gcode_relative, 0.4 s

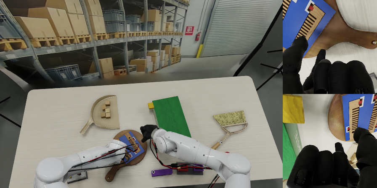R 473 24 113, -14 68 -72, -94 13 31, 39, tips 7 -113 206, 12 -163 200, -3 -123 128, 10 -123 116, 29 -121 107. L 404 186 73, 34 -49 -80, -12 82 -55, 37, tips -9 121 223, -7 165 205, -14 122 126, 0 125 114, 14 123 106. Camera 61 51 1369, 49 -2 -87, -7 -100 -1

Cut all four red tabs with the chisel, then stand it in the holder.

T1 G91 G1 X0.0 Y0.0 Z0.0 A0.0 B0.0 C0.0 S37.6
T2 G91 G1 X-1.8 Y8.1 Z11.2 A1.6 B-4.1 C-14.8 S40.2
